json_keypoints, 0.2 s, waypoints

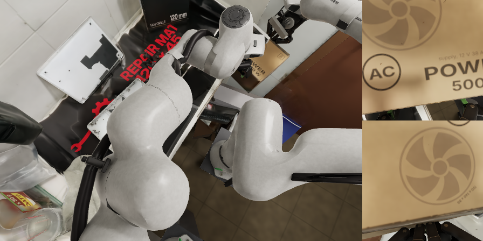R 84 -728 134, 23 18 -96, 93 -31 17, 1. L 150 -548 126, -16 -28 -95, -94 34 6, 88. Camera 140 -72 811, 13 -23 -96, -87 -50 0
{"right": {"points": [56.3, -749.0, 248.5, 74.5, -724.5, 132.0, 94.3, -731.1, 135.6]}, "left": {"points": [169.7, -514.5, 240.0, 99.6, -529.3, 129.7, 200.5, -565.9, 122.9]}}

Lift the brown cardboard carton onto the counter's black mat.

{"right": {"points": [97.5, -726.3, 246.7, 116.6, -695.8, 131.7, 136.4, -702.5, 135.2]}, "left": {"points": [191.2, -521.1, 248.4, 118.7, -540.7, 140.5, 219.1, -578.5, 133.4]}}
